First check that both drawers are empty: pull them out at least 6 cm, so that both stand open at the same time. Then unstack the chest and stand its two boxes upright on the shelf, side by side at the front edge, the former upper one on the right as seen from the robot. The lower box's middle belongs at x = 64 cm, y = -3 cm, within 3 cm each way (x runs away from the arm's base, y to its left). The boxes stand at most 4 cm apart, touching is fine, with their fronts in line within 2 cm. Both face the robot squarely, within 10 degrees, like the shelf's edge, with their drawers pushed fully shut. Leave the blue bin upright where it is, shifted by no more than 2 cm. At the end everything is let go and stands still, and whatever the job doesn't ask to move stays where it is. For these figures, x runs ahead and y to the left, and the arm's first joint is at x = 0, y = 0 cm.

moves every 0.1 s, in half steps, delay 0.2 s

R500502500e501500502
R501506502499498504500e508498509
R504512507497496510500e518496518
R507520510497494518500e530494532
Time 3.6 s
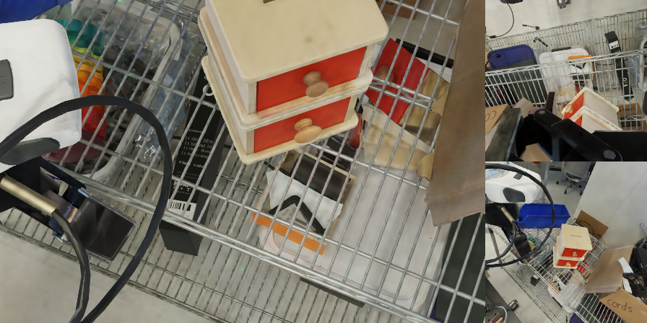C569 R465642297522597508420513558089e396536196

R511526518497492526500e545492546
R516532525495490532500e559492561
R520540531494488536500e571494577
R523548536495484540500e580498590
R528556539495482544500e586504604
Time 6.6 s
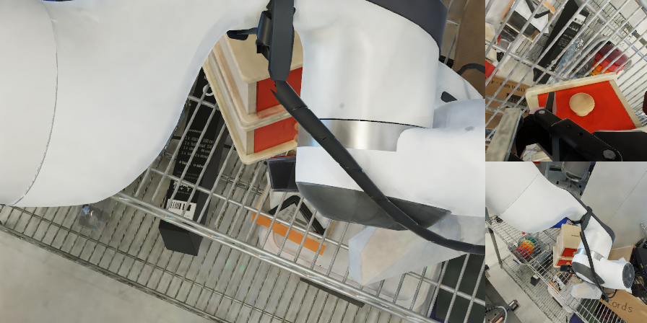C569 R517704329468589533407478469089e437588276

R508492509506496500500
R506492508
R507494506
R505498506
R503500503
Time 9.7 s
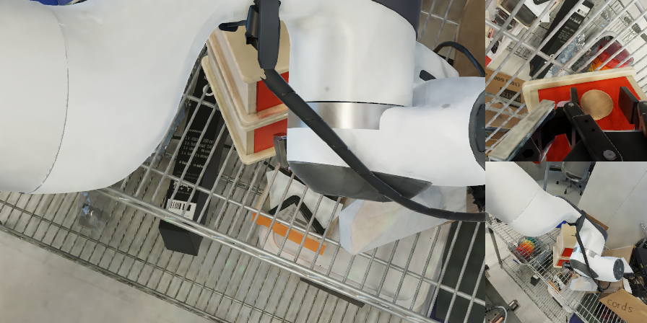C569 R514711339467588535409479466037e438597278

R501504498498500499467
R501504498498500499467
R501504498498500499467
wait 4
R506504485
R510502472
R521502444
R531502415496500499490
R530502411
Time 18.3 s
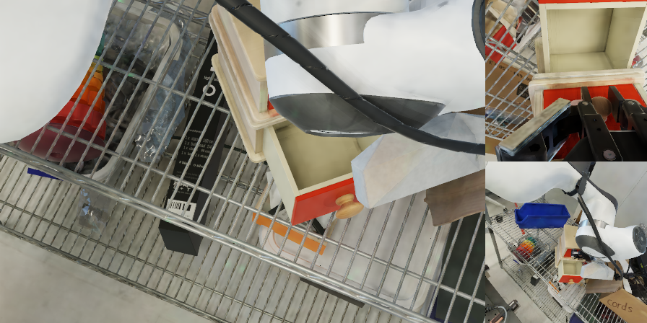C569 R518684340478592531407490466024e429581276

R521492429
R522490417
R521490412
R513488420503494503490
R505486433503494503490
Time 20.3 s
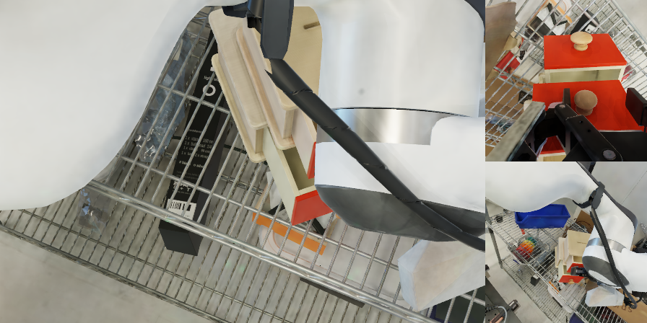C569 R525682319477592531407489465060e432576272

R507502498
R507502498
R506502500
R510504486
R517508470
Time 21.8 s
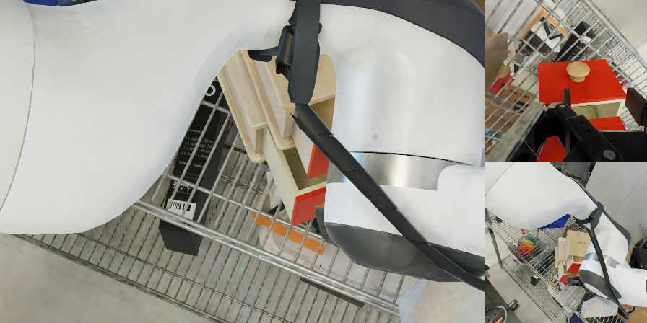C569 R525693312475592529407486466060e436580273

R521536506498504493500
R523536507500504494500
R523534507500504494500
R523528507500504494500
R523522507500504494500
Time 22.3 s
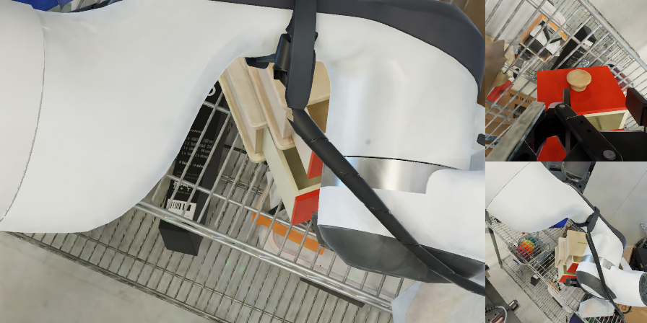C569 R525697312475593528407485467060e436582274

R522518509500504494500
R522516509500504494500
R522516509500504494500
R517516505499502496500
R512512501
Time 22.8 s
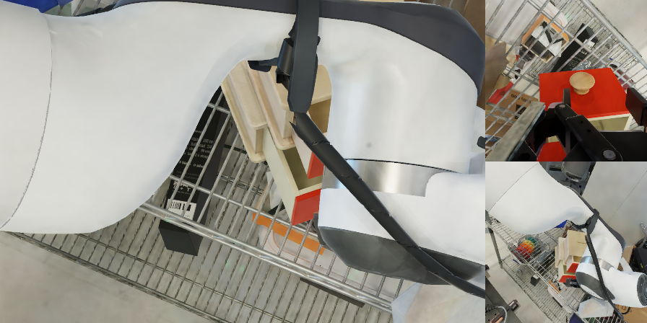C569 R526698313476593528406486467060e437584274

R508506500
R504500499
R502496499
R501494498
R498494499
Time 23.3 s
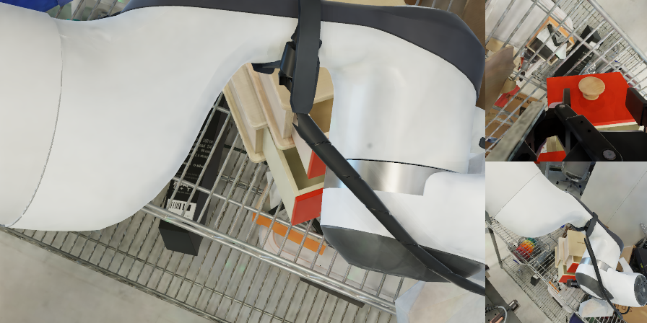C569 R528701313478593528406487468060e437586275

R496496499
R496496501
R494498500
R494498500
R494498500
R494498500
R494498500
R494498500
R494498500
R494498500
R496498501
R496498499
R496498499
R497498497
R497498497
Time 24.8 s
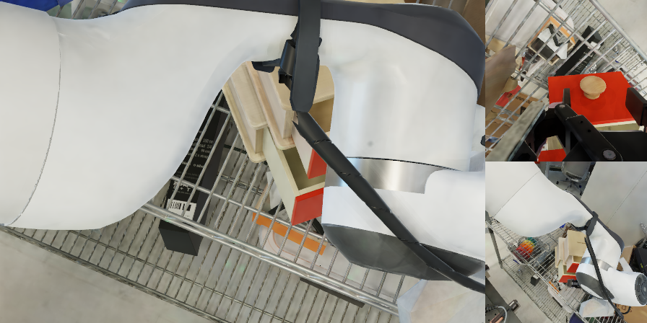C569 R528700313478593528406487468060e437586275

R501476504
R503456511501500498500
R506424523
R506400531501498496500
R500406537501496496488
R496422541499496498488
R494454527498496499490
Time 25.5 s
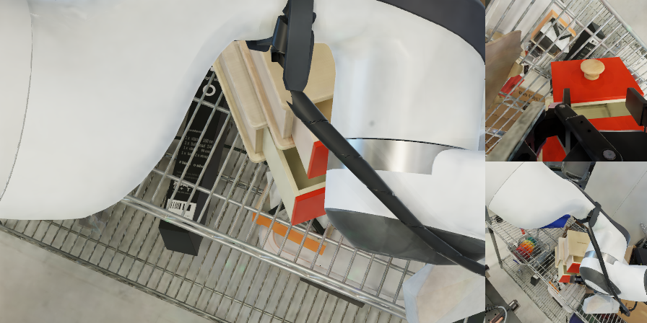C569 R529691316479593529406489468059e435583275

R496482513
hold
R504504495494498500500
R506504495
R505502497
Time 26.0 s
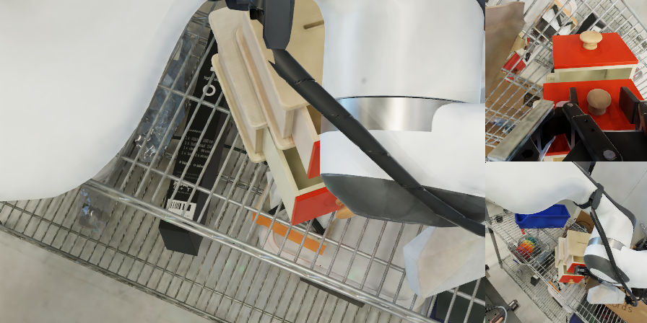C569 R528683321480593530406490467048e433579274

R506502502
R505502504
R505502504
R506504502
R504504499
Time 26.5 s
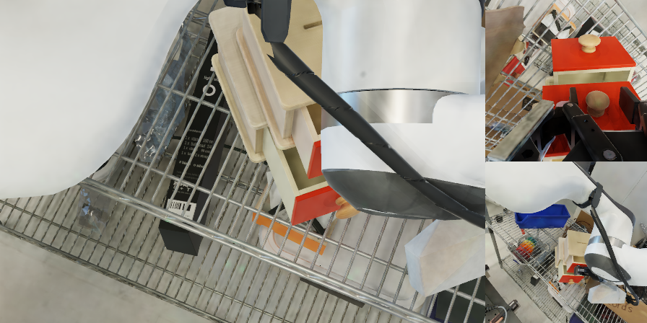C569 R528683321480594528406489467048e433579274

R502504499
R502504501
hold
hold
hold
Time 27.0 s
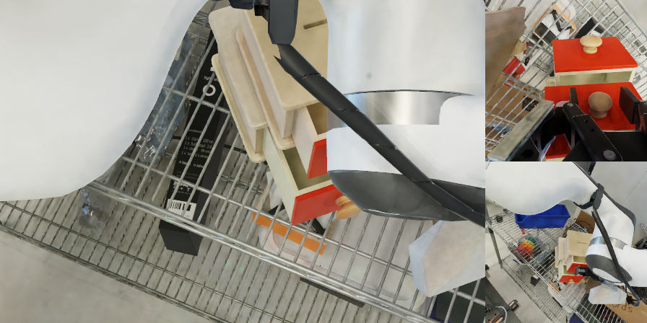C569 R528683321479594528406489467048e434579273

hold
hold
hold
R500498500502500501460
R500498500502500501460
R500498500502500501460
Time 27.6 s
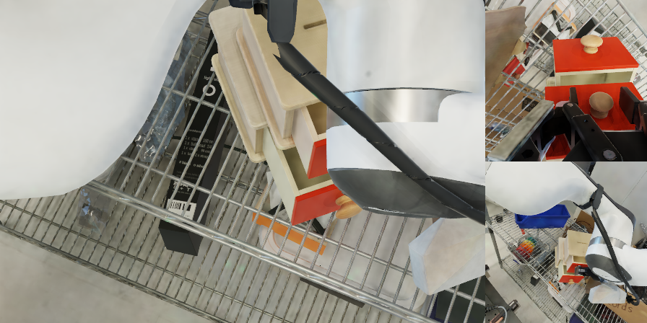C569 R528684321479594528406489467047e434580274

R500498500502500501464
R500498500502500501473
R500498500500500500476
R500498500500500500476
R500498500500500500476
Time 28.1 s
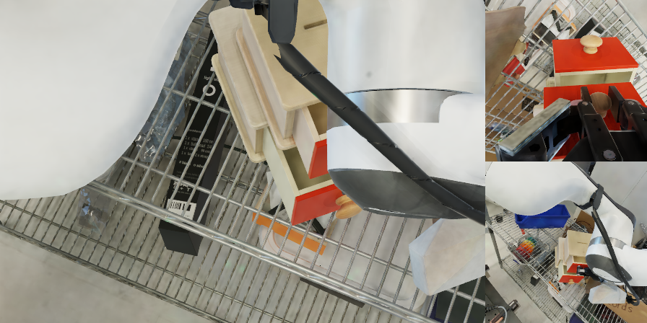C569 R528684321479594528406489467025e433580274

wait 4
R494492507
R490486512
R481484524
R475486530
R471486535
R475488530
R478488527
R481490522
R481490522
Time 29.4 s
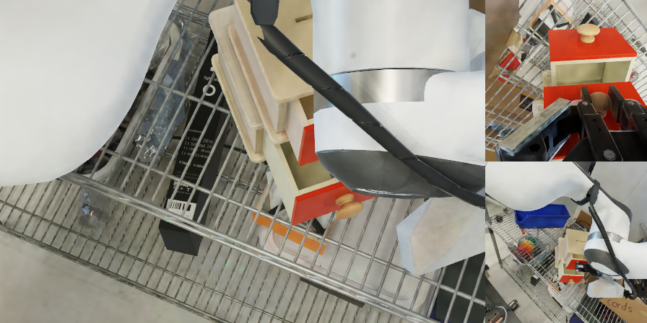C569 R525683325478594528407488466025e432580274

R481490522
R481490524
R481492524
R484492518
R487492515
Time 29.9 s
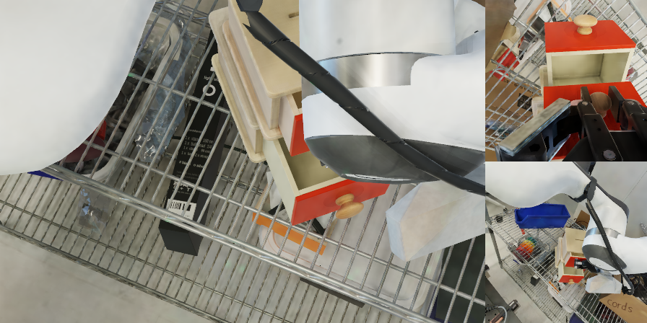C569 R523683327478594527407488466025e431580275

R491492510
R493492508
R493492508
R493492508
R494492507
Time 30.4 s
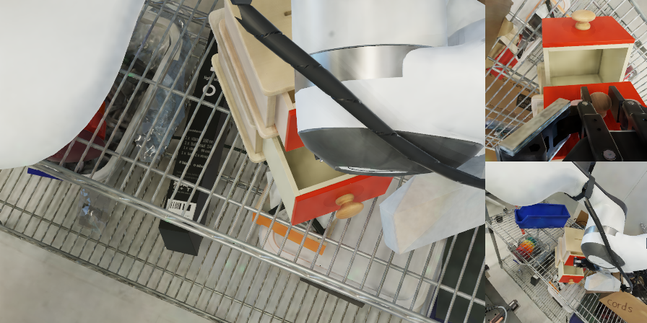C569 R522683328478594527407488466025e430580275

R498494501
R501494498
R502496494
R504496495
R503496497
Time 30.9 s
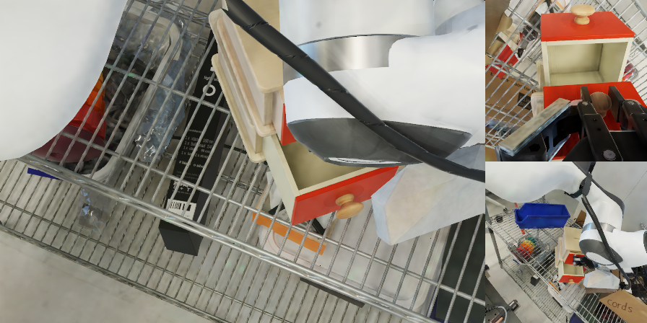C569 R521682330479594527406488467025e429579275

R502498499
hold
hold
hold
R502506501
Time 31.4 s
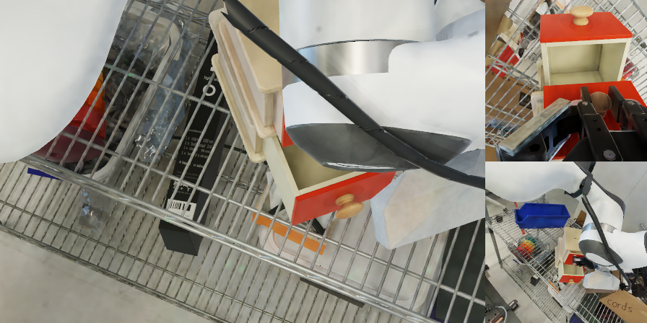C569 R521682329479594528406489468025e429578275

R500512500
R500516500
R501522498
R500522500
R500520500
R502518492
R504518485
R508518473
R512516466
R513512462
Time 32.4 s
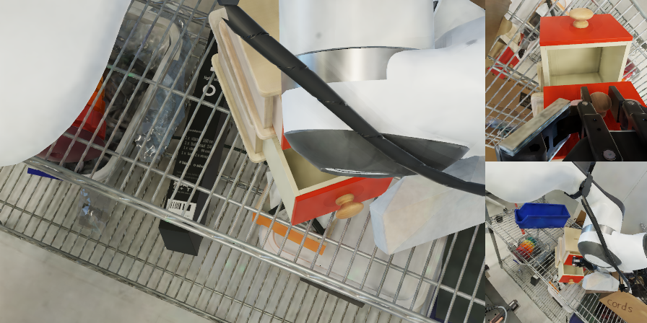C569 R521683328479594528406489468025e429578275

R514508465
R512508466
R509508476
R509508478
R508508479
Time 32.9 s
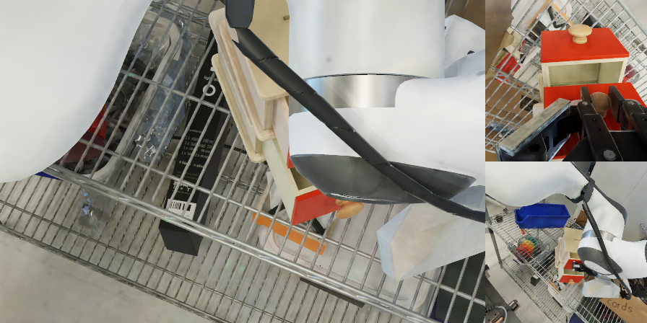C569 R523683323480594528406489468025e429578274

R511506478
R512506474
R511506478
R507508483
R505506489
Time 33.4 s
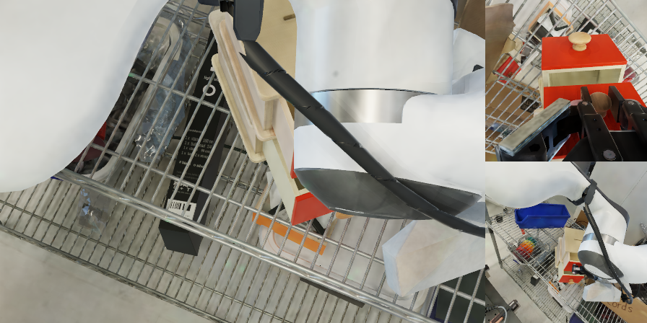C569 R524683320480594528406489468025e430577274

R505506491
R504506493
R504506493
R504506493
R504506493
R501506496
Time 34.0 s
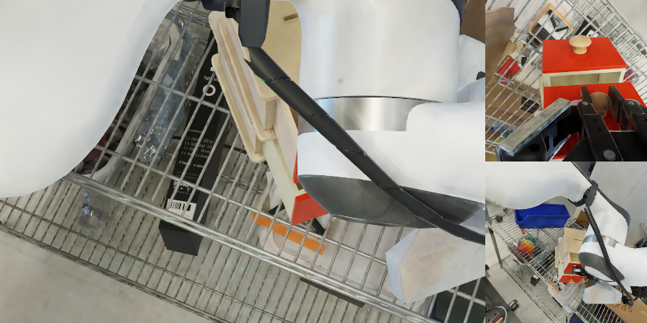C569 R525683319480594528406490467025e430577273

R499506498
R498506499
R498506501
R498506501
R498506501
R498506501
R498506501
R498506501
R498504501
R498504501
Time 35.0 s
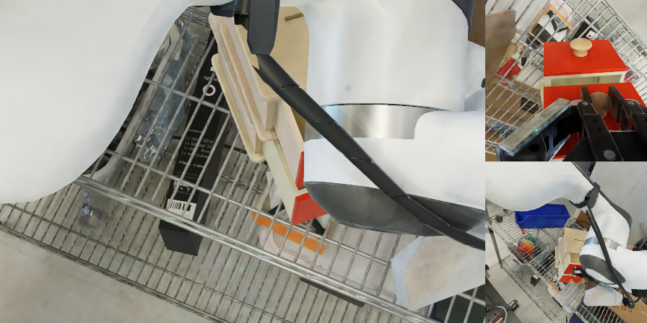C569 R525684318479594529406489467025e431577273

R498504499
R498504499
R499504498
R499504498
R499504498
R499504498500500500532
R499504498500500500532
R499502498500500500532
R502498499501500498524
R506490502502502499515
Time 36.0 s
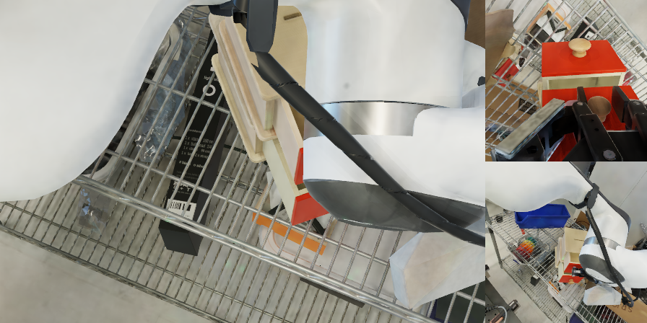C569 R524686318478594527407488466041e431578274

R505486504502502499506
R505484504
R505486504
R503488503
R499492504
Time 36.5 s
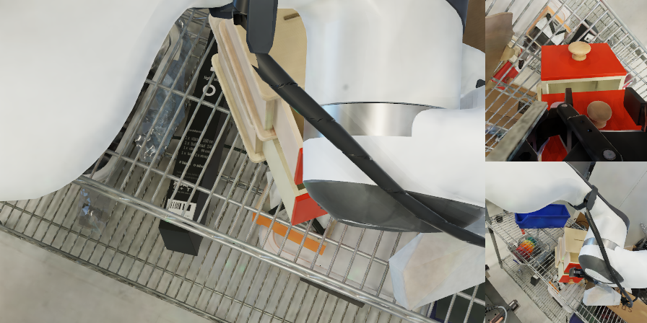C569 R525686318479594527407489466057e431578274

R497494503
R495496503
R495498503
R508516481
R516532465504502501500
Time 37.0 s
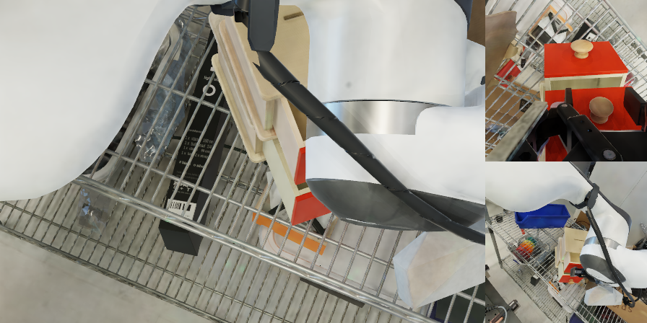C569 R525684318479594528406489466057e431578274

R517534463
R517550472508500502500
R513556485510500501500
R508560494510500501500
R509560496506500500500
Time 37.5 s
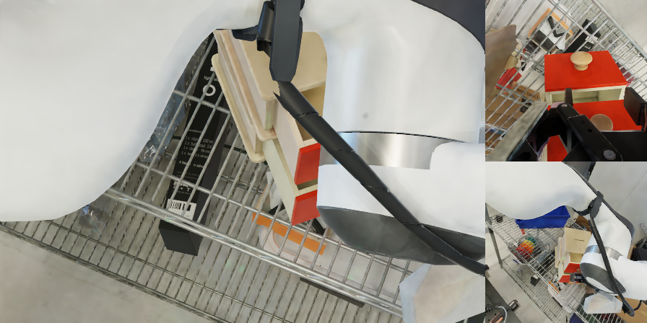C569 R527688314478593531406488468057e433578273

R511556497505500497500
R513550498
R515546498504500495500
R516544496
R518544495504500495500
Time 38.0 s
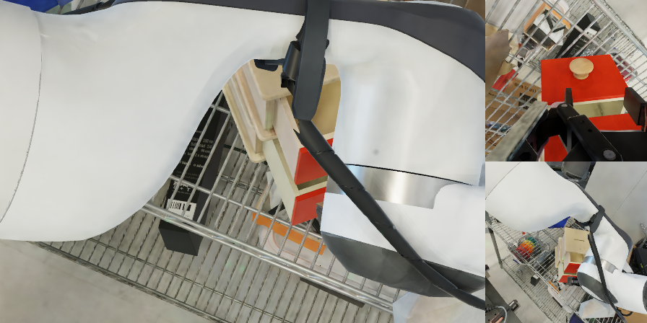C569 R526694314476591534406487468057e436580273

R518544495
R518538495
R518532495
R518528495
R518524497
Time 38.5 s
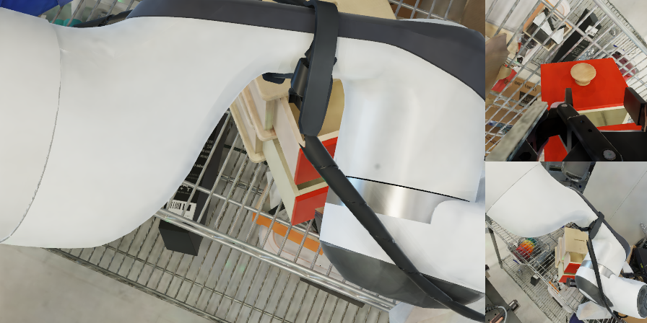C569 R525697314475590536406487468057e437582273

R514522496
R511516497
R508510500
R505502504
R503498503
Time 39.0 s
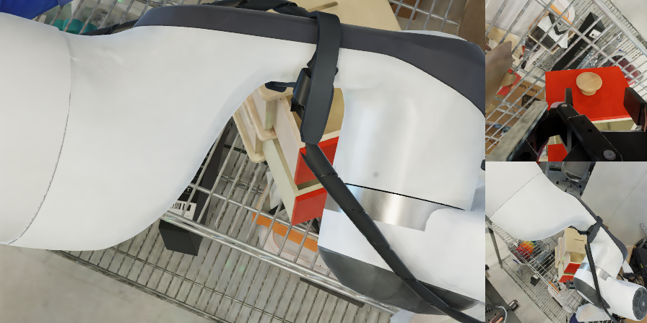C569 R527700313478591536406489468057e438584274

R501496502
R500496500
hold
hold
R496498499
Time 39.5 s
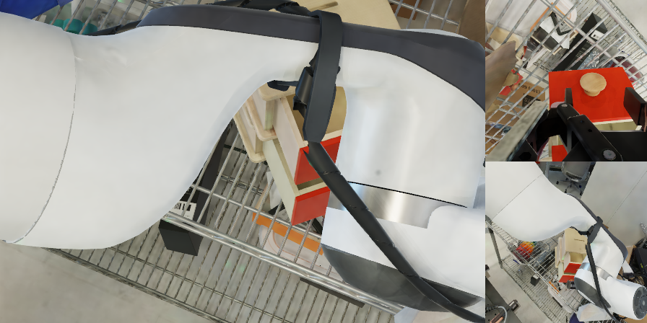C569 R528700313478591536406490468057e438585274

R496498499
R496498499
R496498499
R496498499
R496498499
R496498499
R496498499
R496498499
R496498499
R496498499
R496498499
R496498499
R492518506
R488538511
R487554517
R492566519
R500562513
R508554509
R515538506
R519524506
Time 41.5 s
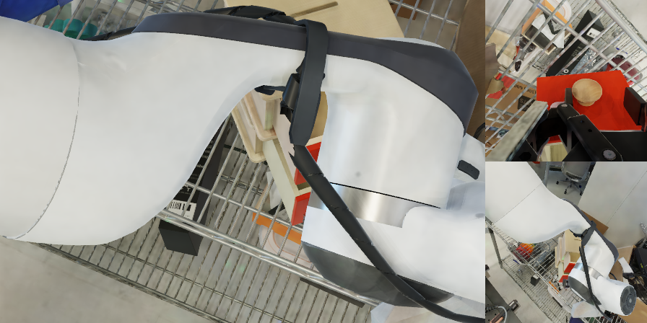C569 R523708316476590536406487468057e438587275

R521516506
R521512506
R521512506501498496460
R517512505501498496460
R512512501501498498460
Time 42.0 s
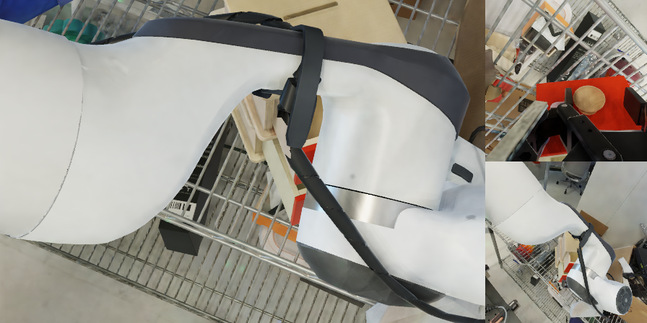C569 R524710316476590536406488469056e438588276

R506508500501498498460
R502504501500498500465
R500502500500498500467
R500502500500498500467
R500502500500498500467
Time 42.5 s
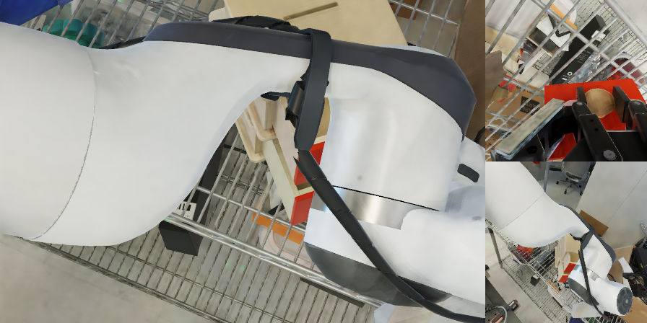C569 R526711317477590536406489468033e439590276

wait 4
R498500487
R498498477
R481498472498514499490
R462496466498526501490
R433496466496542501490
R410492465494554500490
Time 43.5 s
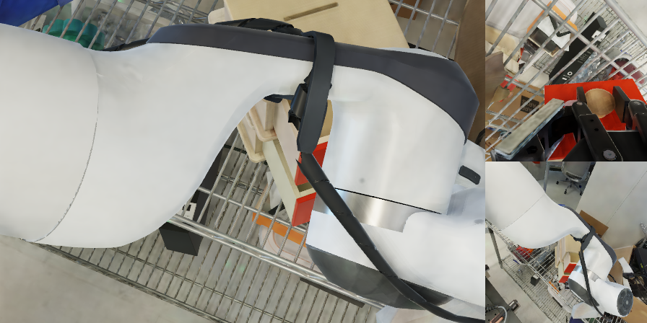C569 R526712316478590538405490469033e437589276

R388488469492560500490
R372484473491562502490
R361484476493562504490
R354484478494562507490
R352484480496560507490
